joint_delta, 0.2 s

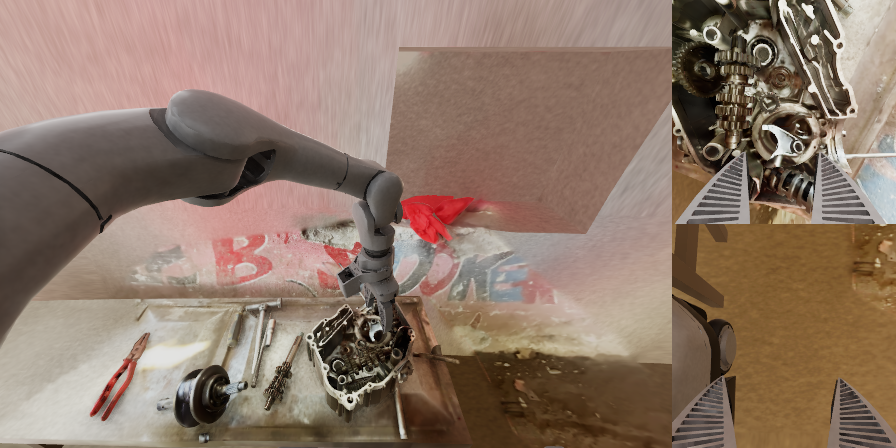R joints -94 -19 20 -119 8 -71 20, 149 -410 -121, 14 0 -99, -1 -100 0, 119. L joints -52 -3 121 -70 71 -58 4, 475 -92 145, 4 -11 -99, 92 39 -1, 77. Base. Camera 43 23 720, 84 0 -54, 0 -100 0

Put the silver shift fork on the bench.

R500500500500500500500499 L507494501507504500497501 B500500500
